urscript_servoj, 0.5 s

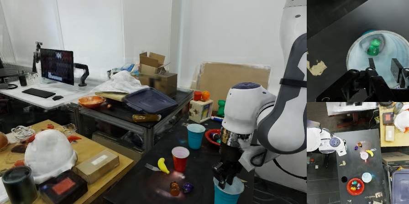R joints 11 39 -1 -138 -14 178 35, 444 100 114, 1 0 -100, 21 98 0, 31. Camera 240 606 588, 71 -61 -35, -65 -76 1
servoj([0.1898, 0.6825, -0.0132, -2.4031, -0.2370, 3.1061, 0.6123])
rq_move(164)

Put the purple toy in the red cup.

servoj([0.2032, 0.5961, 0.0062, -2.2377, -0.0518, 2.8343, 0.9121])
rq_move(166)
